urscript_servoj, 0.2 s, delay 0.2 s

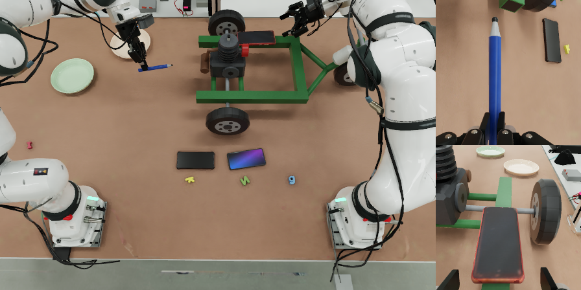R joints 21 50 -26 -75 79 101 -123, 733 -278 186, 1 82 -57, 100 4 7, 89. L joints 7 33 -27 -91 -10 95 72, 515 288 188, -53 -27 -80, -84 5 54, 12. Camera -171 -11 1026, 38 0 -92, 1 -100 0
servoj([0.3583, 0.8655, -0.4532, -1.3079, 1.3714, 1.7605, -2.1481]) # right
rq_move(0) # right
servoj([0.1203, 0.5813, -0.4667, -1.5863, -0.1773, 1.6558, 1.2608]) # left
rq_move(220) # left

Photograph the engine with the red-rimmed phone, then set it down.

servoj([0.3336, 0.9425, -0.4447, -1.2358, 1.3622, 1.7234, -2.0981]) # right
rq_move(254) # left
